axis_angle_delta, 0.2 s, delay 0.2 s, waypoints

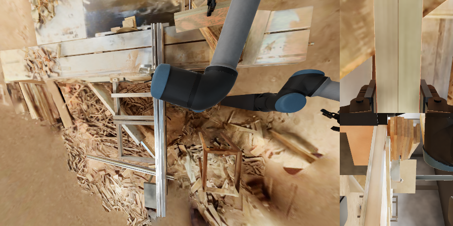R -61 -641 46, 56 83 0, 0 0 100, 85. L 507 226 311, -15 -1 -99, -99 -6 15, 32. Camera 31 325 955, -13 18 -97, -1 -98 -18

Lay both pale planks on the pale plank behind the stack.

right position: -1.0 -0.1 0.3; rotation: -0.12 -0.03 -0.99 0.6; gripper: 8.5
left position: -0.6 -22.3 0.3; rotation: 0.03 0.10 -0.99 39.4; gripper: 0.0
